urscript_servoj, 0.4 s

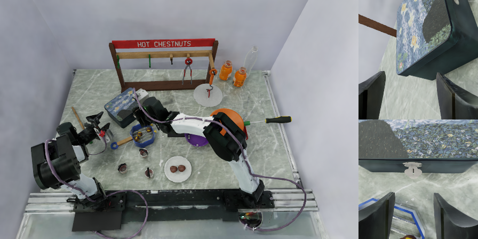R joints 52 126 86 9 5 4, 376 157 84, 60 62 -50, 71 -70 -1, 40. L joints 25 88 17 49 63 75, 341 317 106, 77 -62 -15, -46 -37 -81, 56. Camera -175 17 953, 52 -4 -85, -2 -100 3
servoj([0.9073, 2.1965, 1.5083, 0.1571, 0.0895, 0.0748]) # right
rq_move(140) # right
servoj([0.4356, 1.5438, 0.2941, 0.8551, 1.1070, 1.3063]) # left
rq_move(95) # left

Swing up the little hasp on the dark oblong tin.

servoj([0.9141, 2.2282, 1.5391, 0.1734, 0.1056, 0.0813]) # right
rq_move(141) # right
servoj([0.4430, 1.6361, 0.2704, 1.1363, 1.1144, 1.2456]) # left
